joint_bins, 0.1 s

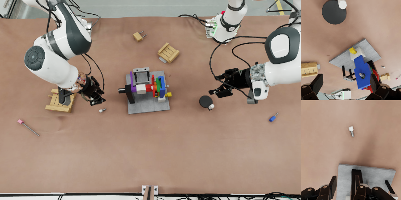R joints 22 15 3 -109 16 127 92, 548 -216 224, -4 22 -97, -97 -23 -1, 38. L joints -12 7 3 -119 -43 113 -43, 508 304 254, -17 -60 -78, 86 -48 18, 89. Camera 827 30 932, -34 -2 -94, 0 100 -2

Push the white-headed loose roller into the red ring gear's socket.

126 129 126 127 127 129 123 109 127 130 128 128 135 132 129 253
